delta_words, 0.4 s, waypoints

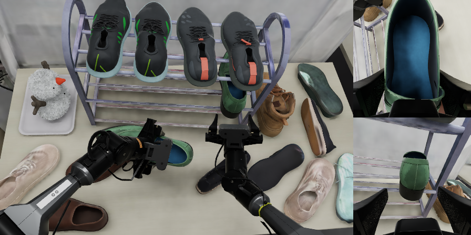R 242 798 391, 12 22 97, 98 -17 -8, 93. L 12 820 298, 46 83 31, -21 44 -87, 84. Camera 1046, 8 90 44, 100 -9 0

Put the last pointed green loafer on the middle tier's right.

R left 22 up 11 near 23 tipaway 3 ccw 8 tipright 9 open 6 L left 5 up 56 away 4 tipaway 17 cw 12 tipleft 3 close 41
